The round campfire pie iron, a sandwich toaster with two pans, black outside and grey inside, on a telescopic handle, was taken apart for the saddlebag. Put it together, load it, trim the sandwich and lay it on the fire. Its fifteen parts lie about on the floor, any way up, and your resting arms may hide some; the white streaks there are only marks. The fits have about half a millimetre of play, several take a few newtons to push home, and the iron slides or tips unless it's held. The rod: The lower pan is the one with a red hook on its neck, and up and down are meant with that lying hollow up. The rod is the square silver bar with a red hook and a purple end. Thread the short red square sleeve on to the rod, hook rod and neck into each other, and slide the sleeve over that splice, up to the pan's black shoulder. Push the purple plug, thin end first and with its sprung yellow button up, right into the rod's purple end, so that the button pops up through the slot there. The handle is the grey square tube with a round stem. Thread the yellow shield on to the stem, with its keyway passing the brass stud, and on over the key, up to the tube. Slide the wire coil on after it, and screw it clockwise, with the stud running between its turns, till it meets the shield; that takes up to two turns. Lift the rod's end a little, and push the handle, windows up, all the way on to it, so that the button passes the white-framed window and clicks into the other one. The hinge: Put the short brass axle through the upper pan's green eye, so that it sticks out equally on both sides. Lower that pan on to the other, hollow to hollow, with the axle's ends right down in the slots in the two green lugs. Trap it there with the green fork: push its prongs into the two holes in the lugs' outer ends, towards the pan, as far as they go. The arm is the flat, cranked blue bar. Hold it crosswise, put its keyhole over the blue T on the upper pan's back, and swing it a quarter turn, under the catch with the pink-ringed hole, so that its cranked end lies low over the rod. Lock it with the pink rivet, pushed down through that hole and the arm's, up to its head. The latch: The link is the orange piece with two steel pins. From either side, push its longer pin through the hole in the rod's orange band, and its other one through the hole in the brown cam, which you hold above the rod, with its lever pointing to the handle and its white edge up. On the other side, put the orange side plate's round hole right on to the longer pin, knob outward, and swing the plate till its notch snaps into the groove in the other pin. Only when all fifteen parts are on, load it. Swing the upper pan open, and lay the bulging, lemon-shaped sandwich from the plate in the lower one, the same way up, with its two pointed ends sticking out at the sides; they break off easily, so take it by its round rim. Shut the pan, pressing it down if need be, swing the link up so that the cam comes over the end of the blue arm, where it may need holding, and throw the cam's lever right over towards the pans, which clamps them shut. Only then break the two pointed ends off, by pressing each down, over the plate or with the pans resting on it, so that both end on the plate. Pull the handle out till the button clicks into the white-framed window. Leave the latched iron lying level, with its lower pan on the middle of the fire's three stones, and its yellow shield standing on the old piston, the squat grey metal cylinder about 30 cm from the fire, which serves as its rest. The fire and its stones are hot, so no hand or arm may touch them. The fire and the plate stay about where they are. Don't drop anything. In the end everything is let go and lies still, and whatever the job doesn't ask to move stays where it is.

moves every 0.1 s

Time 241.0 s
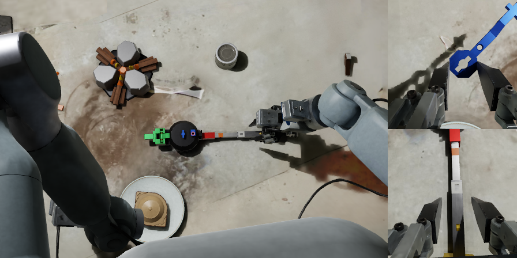C578 R541790310447585497495500600036e623681246 L433775265454588516505485599031e439636297

L520476513501483497490
L520479513501482497490
L520480515501482497490
L521480515501482497490e500471503
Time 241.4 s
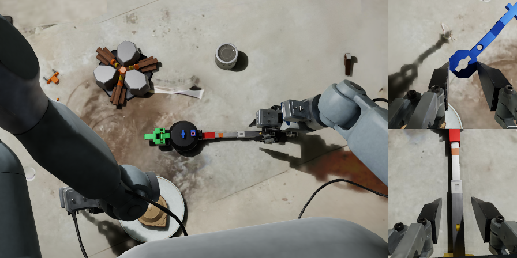C578 R541790310447585497495500600036e623681246 L440766269455589503478485596031e435624298

L520479515501482498490e502471503
L520479517502483498490
L519480517502482497490
L519480516502482497490
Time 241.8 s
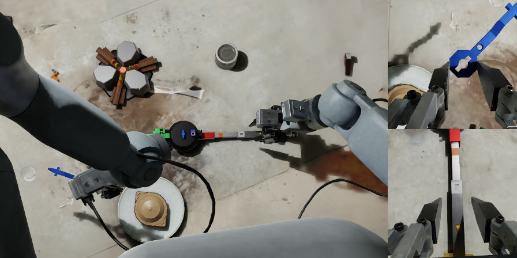C578 R541790310447585497495500600036e623681246 L448758273458590491452486586031e433614298

L519480517502482498490e500476499
L519481517502482498490e501477498
L519481519502482498490
L519480518502482498490
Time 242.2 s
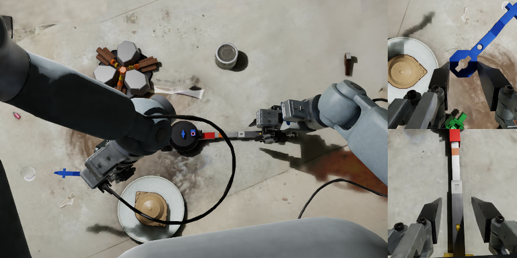C578 R541790310447585497495500600036e623681246 L454751277463591482432487572031e433606297

L518480518502482498490
L518484518502482498490
L518487518502482498490
L517494518502482498490
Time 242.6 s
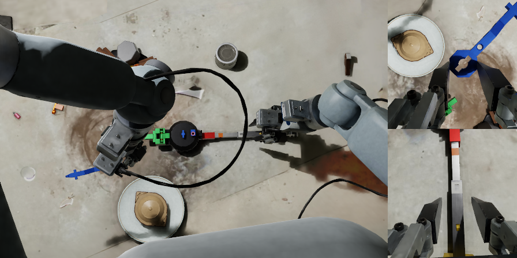C578 R541790310447585497495500600036e623681246 L462744282473592473413489548031e431601295

L517499518502482498490e491505498
L517507517502481498490e490514499
L519513515502481498490
L517516514501481498490
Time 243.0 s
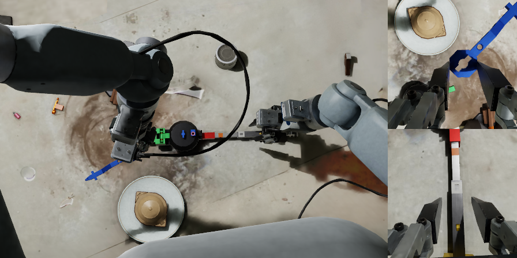C578 R541790310447585497495500600036e623681246 L470747288484593468403491522031e429605295

L517518515501482498490
L518519516501482499490e492527500
L518519515501481499490e490529498
L519520514501480497490
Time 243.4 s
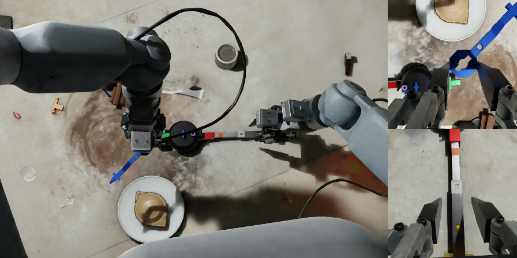C578 R541790310447585497495500600036e623681246 L477754293495594466400493494031e427615295

L517519514501481498490
L517519514501481498490
L518519515501482498490
L517519514501482499490e494526495
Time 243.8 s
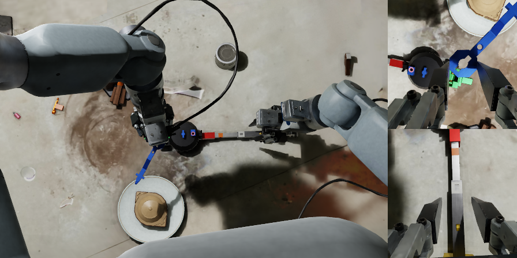C578 R541790310447585497495500600036e623681246 L484762298507594467406496467031e426623294

L517519515501481499490e493527494
L518519513501480498490
L517519514501481498490
L517519513501482498490
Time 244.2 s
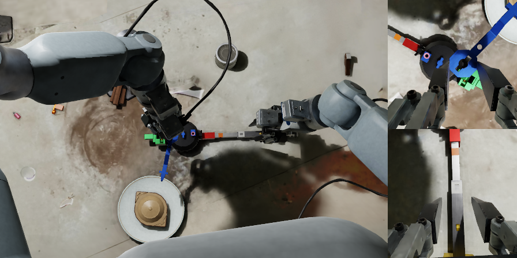C578 R541790310447585497495500600036e623681246 L492770303519594471418499442031e425633292

L516518513501482498490
L510511508500489499490
L506511507500492499490
L507512508501492499490e499516495
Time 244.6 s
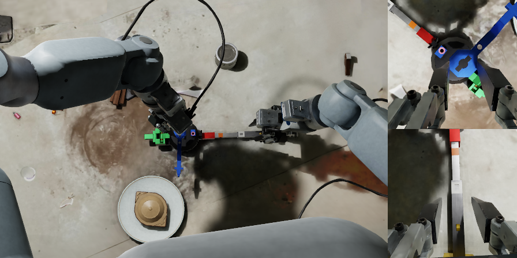C578 R541790310447585497495500600036e623681246 L496775307525594475429500429031e425639291

L507513506501493500490e499517494
L505508504500495500490
L502507503
L500507503
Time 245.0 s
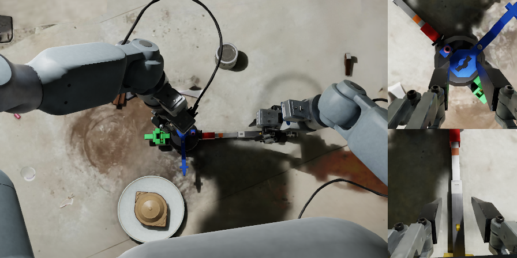C578 R541790310447585497495500600036e623681246 L497779308527594477434500425031e425644289

L501508502
L501508502
L501508501
L501508501
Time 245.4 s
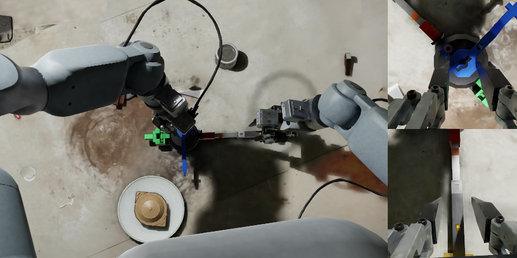C578 R541790310447585497495500600036e623681246 L497782308527594477434500425031e426646289

L501505501e499507497
Le497505497
hold
L499500502
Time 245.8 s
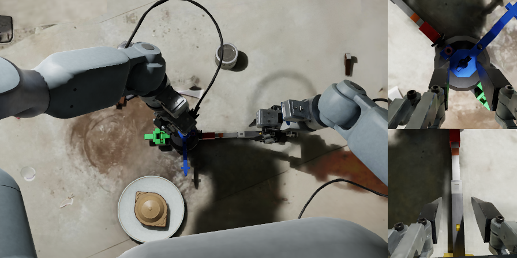C578 R541790310447585497495500600036e623681246 L498783308527594477433501425031e426648289

L499500502
L499500502
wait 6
L499503500
L499506500
L500507499500500501490
L501508498
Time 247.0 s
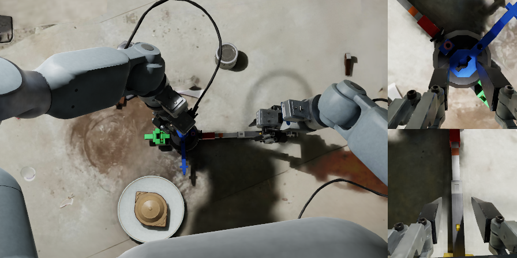C578 R541790310447585497495500600036e623681246 L497785309526594477434500425031e427649288

L501505499
L500502499
Le499504498
L501500498e499504498
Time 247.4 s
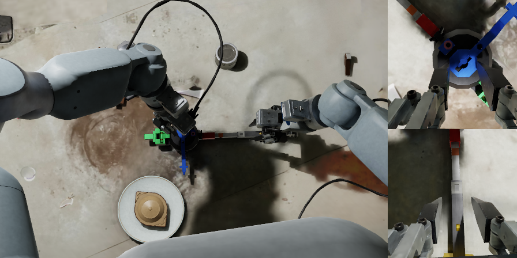C578 R541790310447585497495500600036e623681246 L497785309525594477433500425031e427650288

L501501498
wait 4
L501499499
L501498499
L501498499
hold
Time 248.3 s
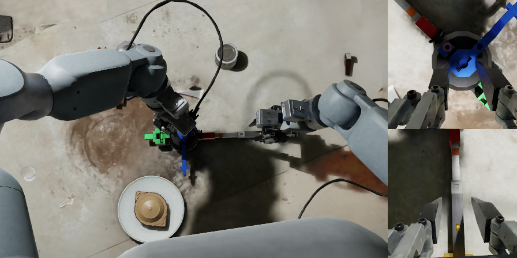C578 R541790310447585497495500600036e623681246 L497785308525594477433500425031e427650288

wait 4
L500501500
L500502500
L500503500
L500504500
L502504499
L504504498
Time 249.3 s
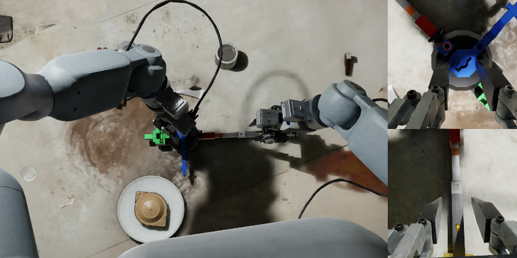C578 R541790310447585497495500600036e623681246 L497786308526594477434500425031e427651288

L501503498
L498502499e497507495
L498502501e497507495
L501502501
